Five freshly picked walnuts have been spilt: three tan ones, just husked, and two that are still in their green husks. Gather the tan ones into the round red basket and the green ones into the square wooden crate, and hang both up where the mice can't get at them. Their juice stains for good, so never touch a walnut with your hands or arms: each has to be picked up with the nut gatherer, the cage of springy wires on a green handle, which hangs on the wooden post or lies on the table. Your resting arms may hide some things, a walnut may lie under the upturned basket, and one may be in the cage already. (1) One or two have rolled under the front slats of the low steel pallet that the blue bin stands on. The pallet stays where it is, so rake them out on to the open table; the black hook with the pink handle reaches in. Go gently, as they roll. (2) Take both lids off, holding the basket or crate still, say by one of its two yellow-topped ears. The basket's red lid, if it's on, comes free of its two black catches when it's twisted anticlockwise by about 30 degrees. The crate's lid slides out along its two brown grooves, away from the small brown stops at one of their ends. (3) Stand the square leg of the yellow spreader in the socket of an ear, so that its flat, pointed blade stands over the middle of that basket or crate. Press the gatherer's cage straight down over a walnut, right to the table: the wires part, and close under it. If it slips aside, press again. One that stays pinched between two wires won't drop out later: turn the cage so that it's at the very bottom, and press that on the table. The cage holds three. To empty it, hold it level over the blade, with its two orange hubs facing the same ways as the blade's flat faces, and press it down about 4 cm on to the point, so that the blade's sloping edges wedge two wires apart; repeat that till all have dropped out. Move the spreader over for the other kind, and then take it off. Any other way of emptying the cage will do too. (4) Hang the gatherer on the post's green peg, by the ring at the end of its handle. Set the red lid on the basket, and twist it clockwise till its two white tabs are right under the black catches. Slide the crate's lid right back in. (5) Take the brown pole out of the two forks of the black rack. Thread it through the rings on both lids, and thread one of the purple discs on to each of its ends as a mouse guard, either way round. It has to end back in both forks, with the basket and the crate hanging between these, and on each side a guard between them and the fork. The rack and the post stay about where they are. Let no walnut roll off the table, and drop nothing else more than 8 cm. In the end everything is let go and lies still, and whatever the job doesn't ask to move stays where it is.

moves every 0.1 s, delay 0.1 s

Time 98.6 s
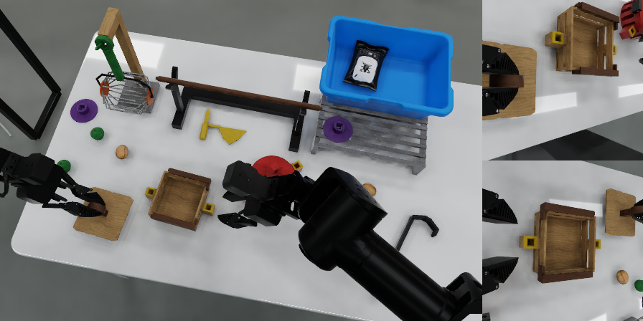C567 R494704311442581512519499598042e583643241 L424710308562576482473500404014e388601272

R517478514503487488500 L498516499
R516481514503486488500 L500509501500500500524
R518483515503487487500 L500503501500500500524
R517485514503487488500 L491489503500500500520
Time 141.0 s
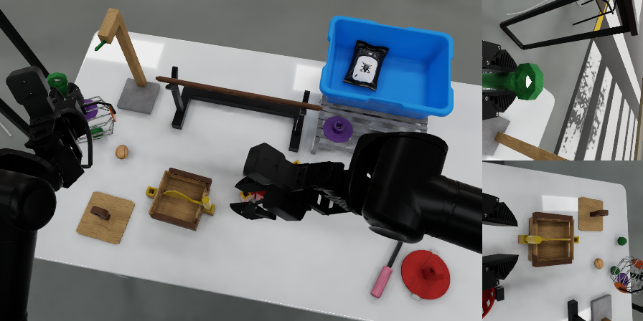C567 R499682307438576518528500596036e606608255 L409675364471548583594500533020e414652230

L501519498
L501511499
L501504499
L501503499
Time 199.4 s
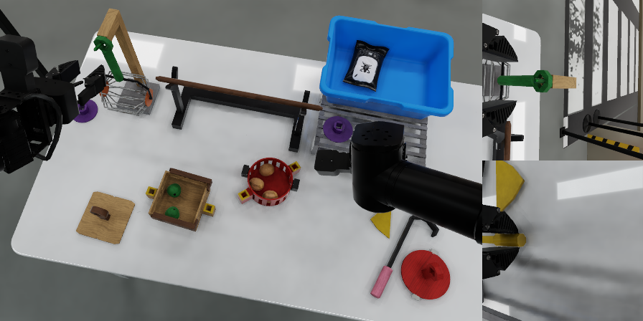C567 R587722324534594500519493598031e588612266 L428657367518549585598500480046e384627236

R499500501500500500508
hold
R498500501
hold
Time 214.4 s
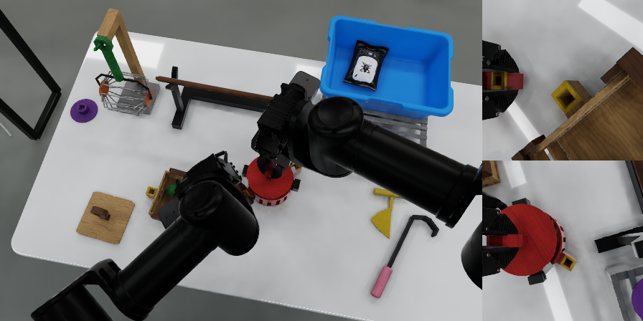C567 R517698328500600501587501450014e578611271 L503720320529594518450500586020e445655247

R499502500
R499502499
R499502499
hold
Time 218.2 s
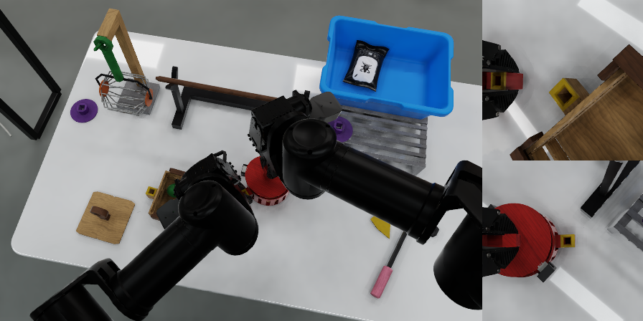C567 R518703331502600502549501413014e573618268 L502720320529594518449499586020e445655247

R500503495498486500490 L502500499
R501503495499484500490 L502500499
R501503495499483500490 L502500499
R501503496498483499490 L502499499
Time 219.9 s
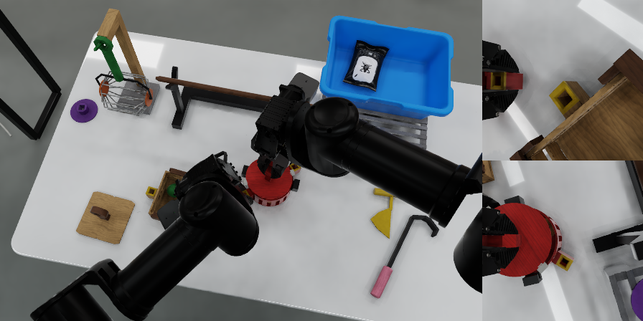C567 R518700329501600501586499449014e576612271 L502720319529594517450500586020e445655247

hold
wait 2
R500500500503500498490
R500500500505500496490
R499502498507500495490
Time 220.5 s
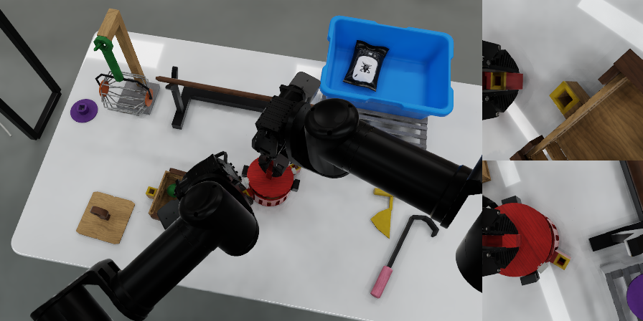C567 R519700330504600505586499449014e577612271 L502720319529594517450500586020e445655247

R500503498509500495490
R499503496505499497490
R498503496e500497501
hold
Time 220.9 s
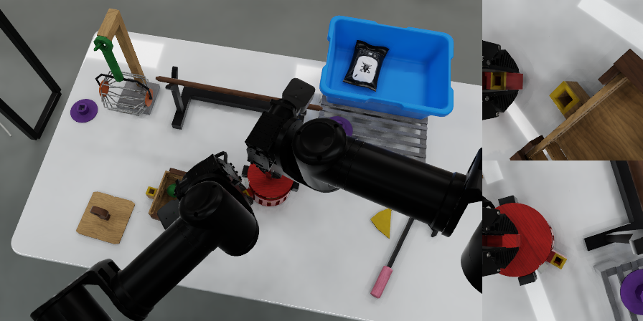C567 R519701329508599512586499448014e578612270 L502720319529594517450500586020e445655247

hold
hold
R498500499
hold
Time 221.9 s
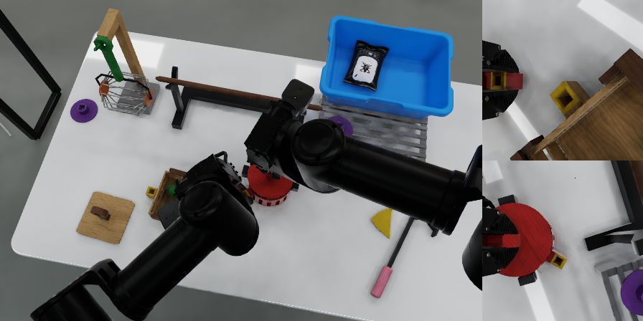C567 R518701330508599513586500449014e578612270 L502720319529594517450500586020e445655247

R501509499
R500507499
R500505499500502500490
R500505500500504500490
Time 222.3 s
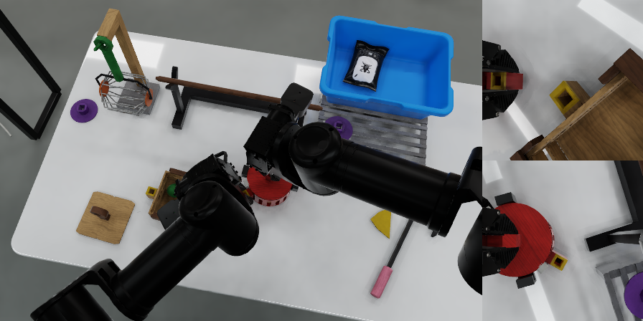C567 R518704329508599513585499448014e577613270 L502720319529594517450500586020e445655247

R500503499500510500490
R500501499500516500490e494503501
R500501498499517500490e493502501
R500501498500515500490
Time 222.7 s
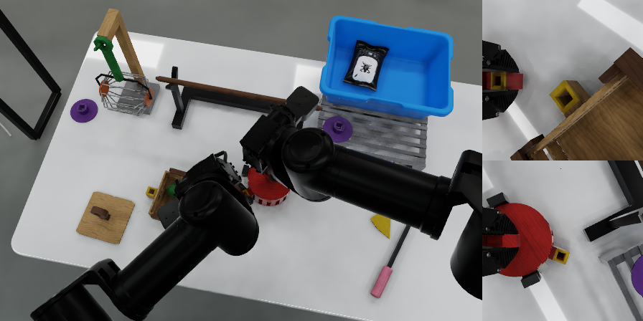C567 R519704330511599511573499432014e575615270 L502720319529594517450500586020e445655247

R500501498500514500490
R499501498499514500490
R500501499499514500490
R500501499500513500490
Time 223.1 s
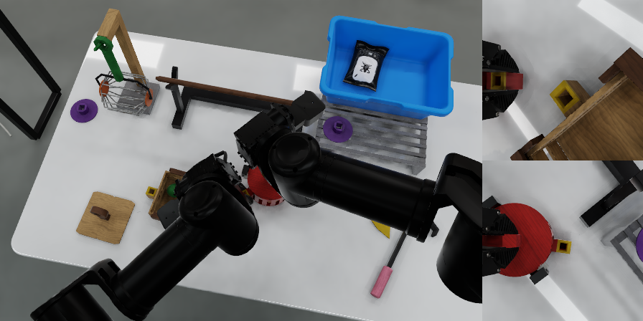C567 R519704330513599509558499418014e571616270 L502720319529594517450500586020e445655247

R500501498500513500490
R500501499500513501490e492498503
R499500499500505501490e497495503
R500500500500497500490
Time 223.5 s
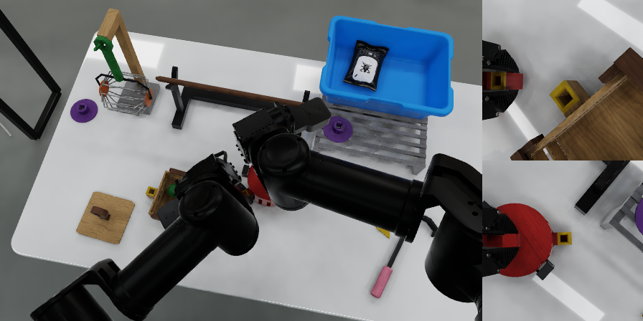C567 R519705329514599507545500411015e569617270 L502720319529594517450500586020e445655247

R500500500499497500490
hold
hold
hold
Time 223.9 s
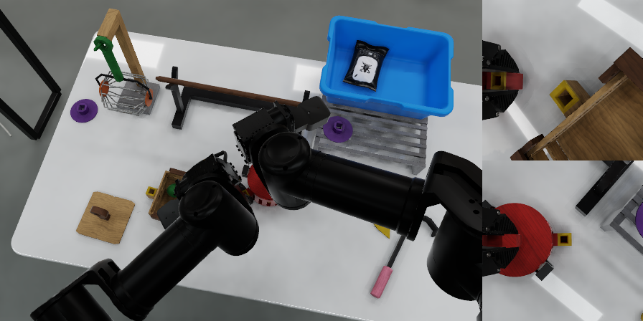C567 R519705329514599507547499412014e569616271 L502720319529594517450500586020e445655247

hold
L500500500500500500523
L500500500500500500523
L500501500500500500519
L500501500500500500508
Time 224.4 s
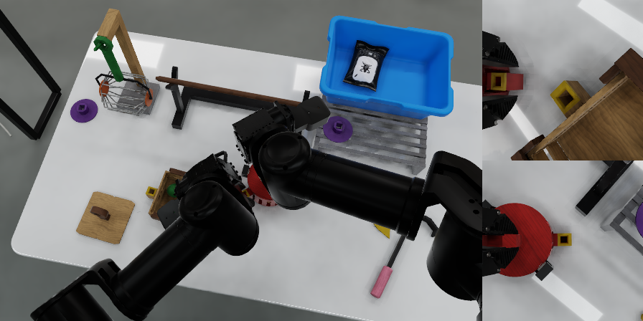C567 R519705329514599507547499412014e569616271 L502720319529594517450500586040e445655247

hold
hold
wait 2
L496486498
L493471496
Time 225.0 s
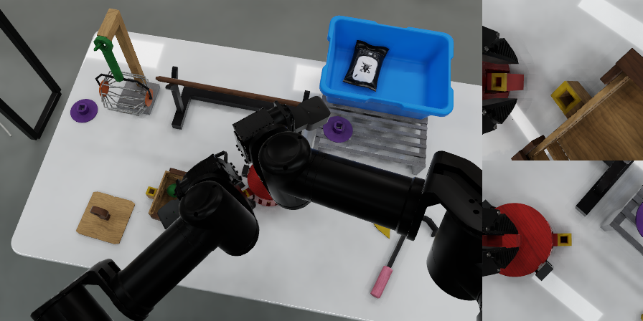C567 R519705329514599507547499412014e569616271 L502718318529594516449501586042e444655248

L496475501
L497476500
L493470496
L495473500
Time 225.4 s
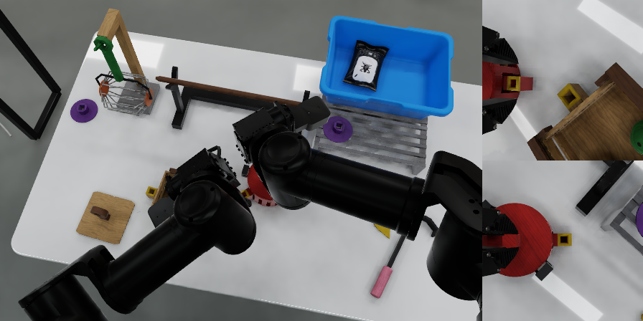C567 R519705329514599506547499412014e569616271 L499707318529594517449500586042e439653251

R500490499500499500490 L486487496500505503500
R501481498500497500490 L471492495499508506500
R503479501 L469492498500508506500
R506488499501494500490 L471494498500509506500
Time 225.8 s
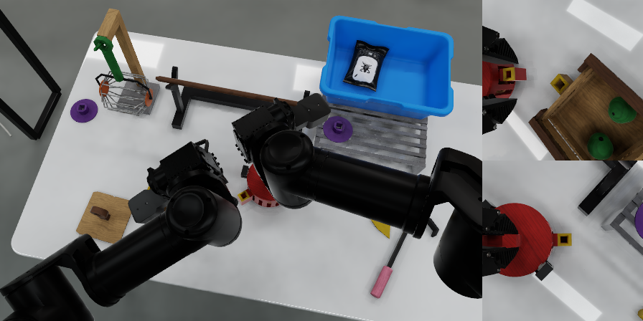C567 R519699328513599506550499413014e572614271 L489703316525596514457498590042e430651254

R508496495501489500490 L468498496500510506500
R510499494501488500490 L465499497500510507500
R509499494501488500490 L466499495499511507500e465483506
R509499495501487500490e517488499 L466498497499511507500
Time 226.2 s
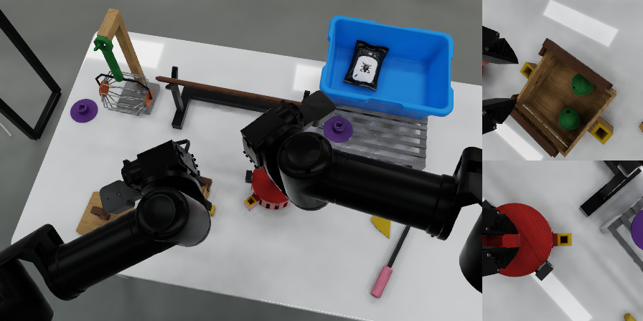C567 R521698325512599508563499423014e579611270 L476703314517598509471496596042e417646256

R510499494501487499490e517488499 L466498498500510507500
R511498494501488499490 L466499496500511507500
R510500494501488500490 L464500494499511507500e467478501
R510500495501488500490 L464500495499510507500e468475502
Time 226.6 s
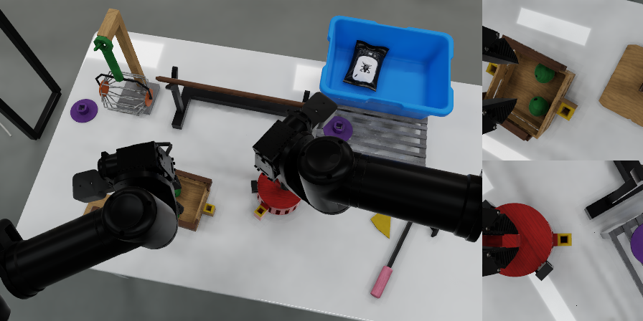C567 R525698322510599511577499436014e586608269 L461703312508600506487496599042e405639256

R510499494500488500490 L465498498500511507500
R510499493500487500490 L466499496499511507500
R510499494501488499490 L465499496499510507500
R510500494501488499490 L465499496500510507500e475471499
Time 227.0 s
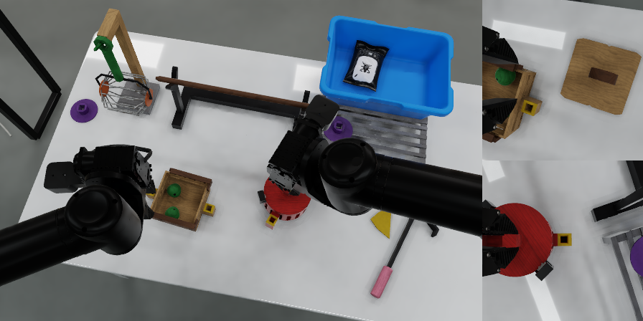C567 R528698319508599512587499451014e592605267 L446703311498600504503496600042e393629255

R509500494501487500490 L464500496500510507500e475468500
R511501494501488500490 L465498497499511507500
R510501494500489500490 L466499496499511507500
R509501494500489500490 L464500495499510507500
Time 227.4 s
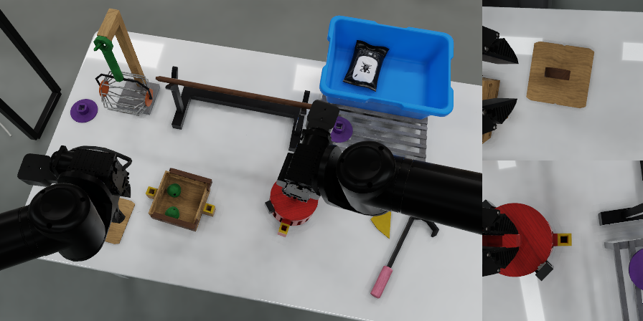C567 R532699315505599513595499468014e596603265 L432703309489599505518498598042e384618253

R508500496501490500490 L465500494499510507500
R507506497501493500490 L480500497499506504500
R505512498500496500490 L495500498
R504515499
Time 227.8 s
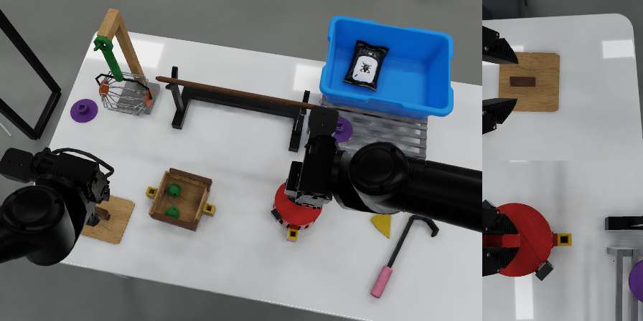C567 R534701314503599514598500478014e598602264 L423703308484599504527500596042e380612251

R502515500
R500509500500500500525 Le500495504
R501503500501500500525 Le500495504
R501501500501500500521 L499498502
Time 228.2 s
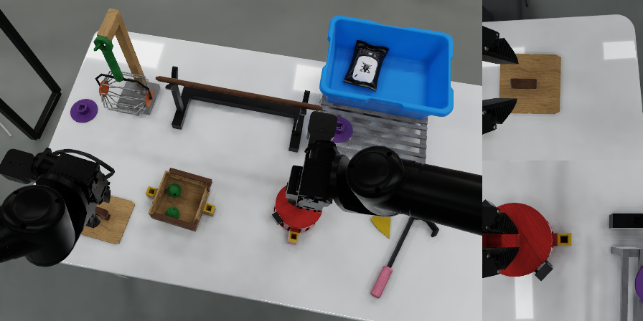C567 R534705314504599515598500478030e597603264 L423703308483599504527501596042e380612252

R501502499500500500509
R502502500
R501502500
hold
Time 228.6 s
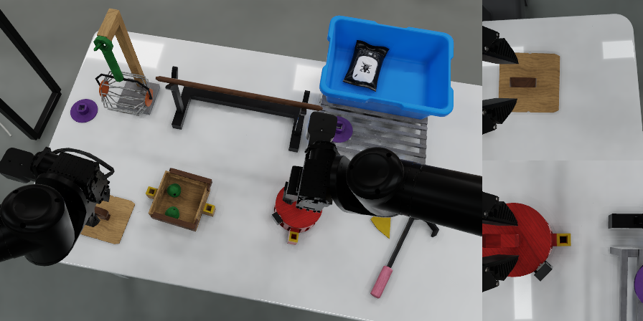C567 R534705314503599515598500478038e597603264 L423703308484599504527501596042e380611252

hold
R500485498
R500473497
R498472500
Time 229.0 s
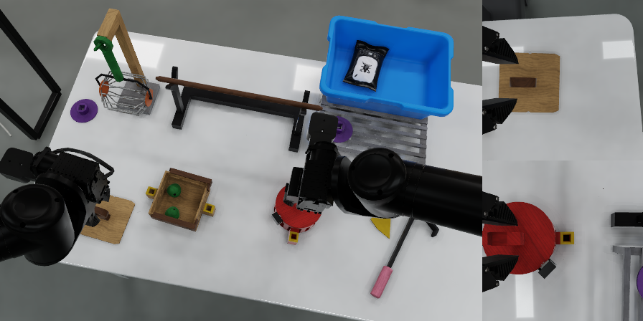C567 R534700312504599514598499478038e599601264 L423703308484599504527501596042e380611252

R498477501
R499480500
R499482501e504497497
R499486500e503499498
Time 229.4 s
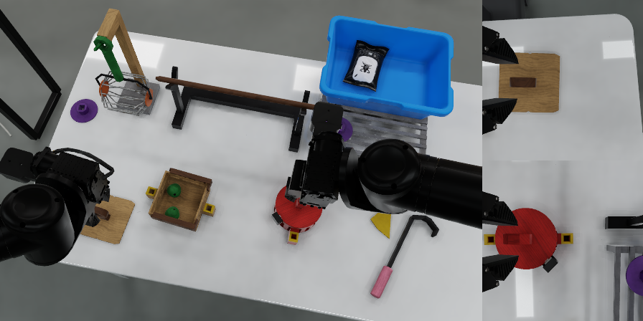C567 R534692312504599514598499478038e601598263 L423703308484599504527500596042e380611252

R499489500
R499490500 Le500495504
R500490501 Le500495505
R500491500
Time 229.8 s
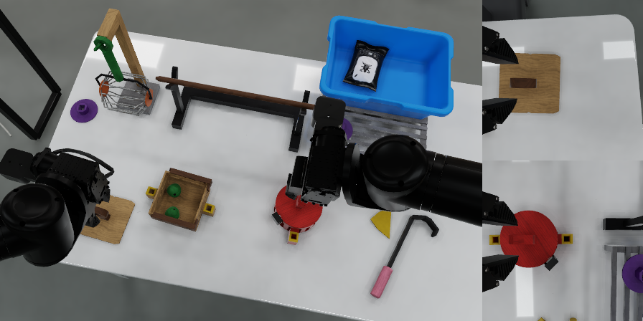C567 R534689312504599514598500478038e602597263 L423703308484599504527500596042e380610253

R500491500
R499492501
R500495501
R500497501
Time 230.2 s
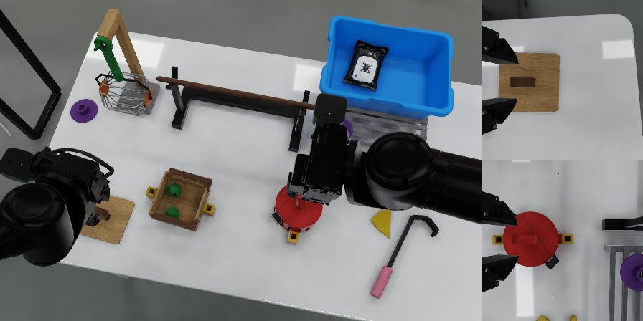C567 R534687312503599514598500479038e602596262 L423703308484599504527501596042e380610253

R500498501
R500498501
R500498501
R500498501
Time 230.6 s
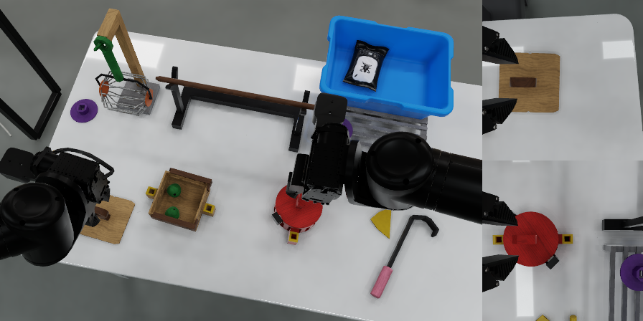C567 R534686312504599514598500478038e603596262 L423703308484599504527500596042e380610253

hold
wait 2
R499499496502494501507 L498510500
R498499493505489503507 L496520501
R498500489507486504505 L495526499
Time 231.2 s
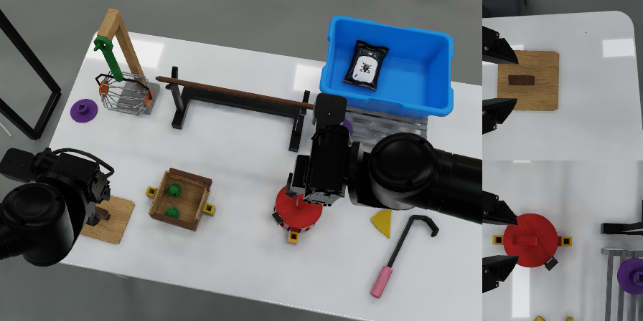C567 R533686311500598519599503486043e605595260 L423706309484599505527500596042e380611253

R498500486507484504500 L495526499500500501500
R497499485507484504500 L495521499
R498499486507484504500 L496516498
R497500485507483505500 L498508500499499501464
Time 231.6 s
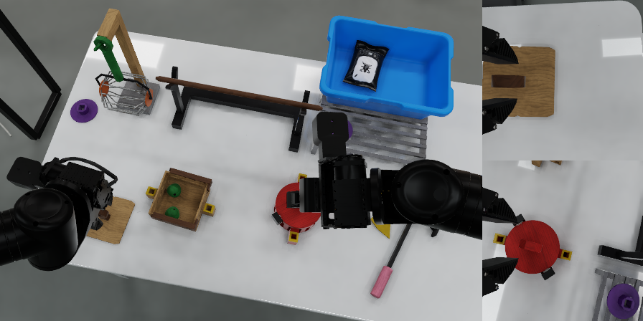C567 R532685306488595528599509510044e611594254 L421714309483598505527499596042e381614253

R498500485507484505500 L500504499499500500464
R497500485507484504500 L500488500500500500473
R495501486507484504500 L498473500500500500491
R492504490507484504500e509507486 L501464502501500500492
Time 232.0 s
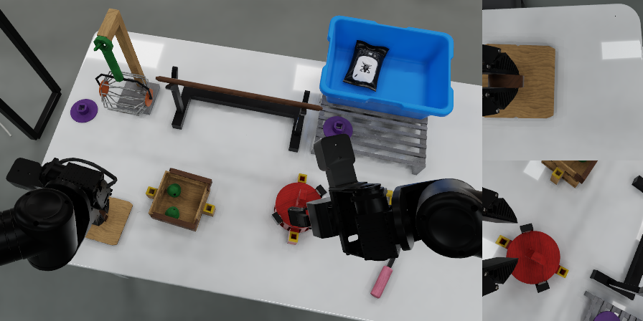C567 R531684301474590535593513535044e617594248 L420710308483598504527501596014e381612253

R490507492507485504500e506509489 L501463503501500500492
R492505494503491503500 L502475502501500499492
R489509496503490503500 L501490503
R483513499507485504500 L501498501
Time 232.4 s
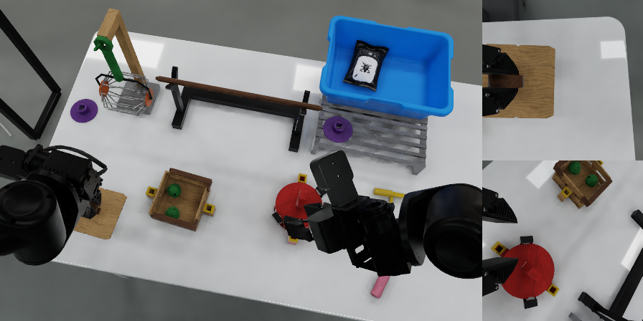C567 R527686300463585537584514553044e618596245 L420700308483598505526500596014e378607253

R477519499507484504500 L501500501
R474521502506484504500
R472523504506485504500
R473524506506486504500e485522510
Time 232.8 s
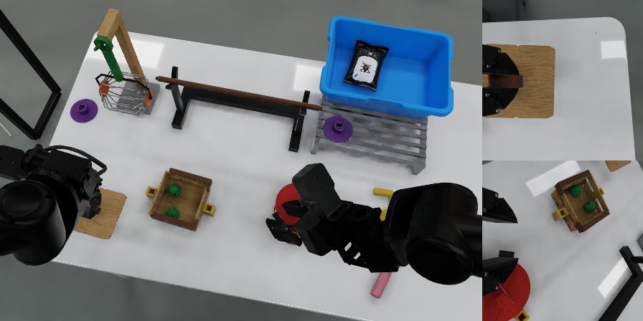C567 R516693302449578536568511572044e615601248 L421700308483598505526500596014e378607253

R481518502503490503500e490517506
R481516504504491503500
R475518508507487504500
R481518502503490502500
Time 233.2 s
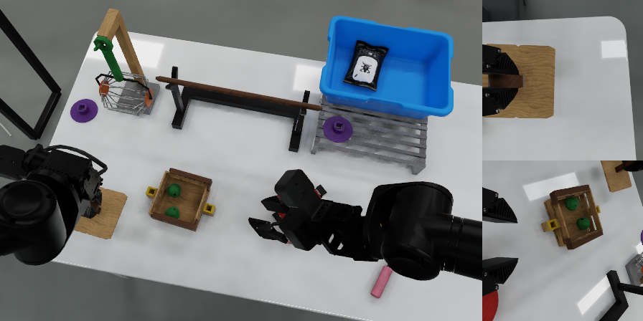C567 R506700305438572532553508584044e610607251 L421700309483598505527500596014e378607253

R484518503503492502500
R480516505505490503500
R482518502504490502500
R491512501502495501500 Le500496504
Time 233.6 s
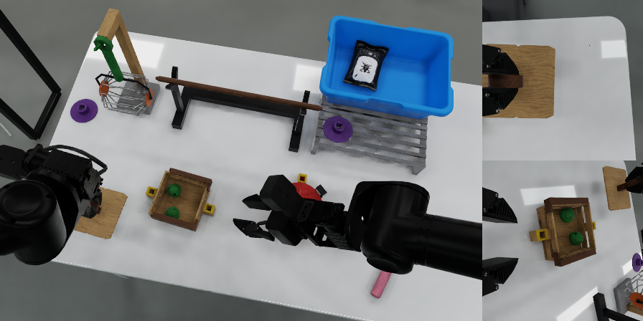C567 R499706307432568528542504591044e604612255 L421700309483598505526500596014e378607253

R492510501501496501500 Le500495504
R490510501502494501500
R490509501502495501500
R493508500501496501500
